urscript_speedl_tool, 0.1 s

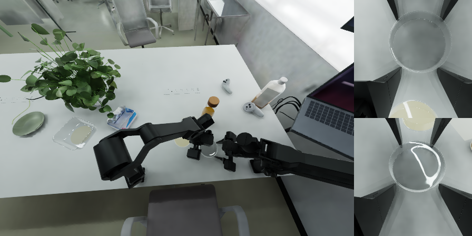R 223 585 109, -60 78 18, 28 -1 96, 73. L 125 586 138, 36 92 -11, -27 -1 -96, 61. Camera 603, 0 88 47, 100 0 0

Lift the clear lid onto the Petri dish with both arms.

speedl(in_tool([0.050, 0.001, -0.029, 0.00, 0.00, 0.00]), a=5) # right
rq_move(44) # right
speedl(in_tool([0.004, 0.001, -0.050, 0.00, 0.00, 0.00]), a=5) # left
rq_move(82) # left
